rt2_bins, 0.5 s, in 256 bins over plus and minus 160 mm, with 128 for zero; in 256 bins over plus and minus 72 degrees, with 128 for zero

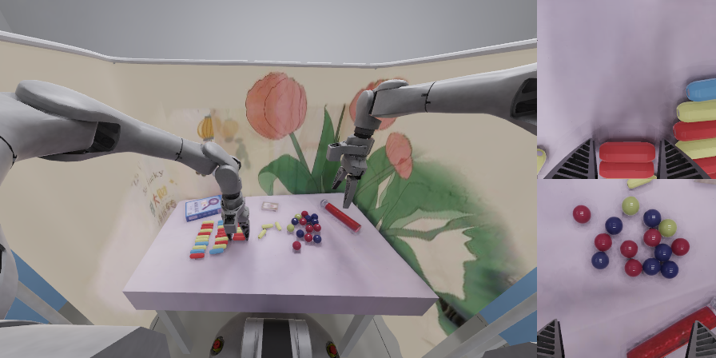R 431 -245 205, 0 8 -100, 100 0 0, 119. L 374 162 20, 12 0 -99, -5 100 0, 59. Base. Camera -122 25 579, 88 2 -48, 3 -100 1

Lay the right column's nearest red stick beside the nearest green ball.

0 128 128 128 128 128 128 2 129 127 128 128 127 128 166 128 128 128
